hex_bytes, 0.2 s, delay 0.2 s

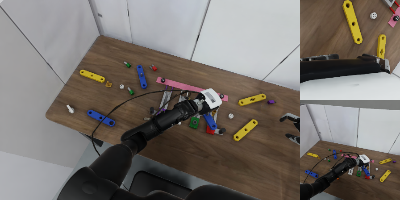R 537 671 208, -26 94 24, -26 -31 91, 48, tips -49 124 171, -45 188 168, -39 122 101, -55 121 97, -76 122 92. L 256 750 307, 4 100 -7, 94 -1 35, 30, tips 29 133 176, 27 179 174, 27 120 107, 46 120 106, 67 124 106. Camera 807, 0 90 44, 100 0 0

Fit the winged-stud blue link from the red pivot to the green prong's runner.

8008008008008008008718008008008008008008008008008008008008008008007FD7F881C800800800DBF800800800800800800800800800800800800800800800
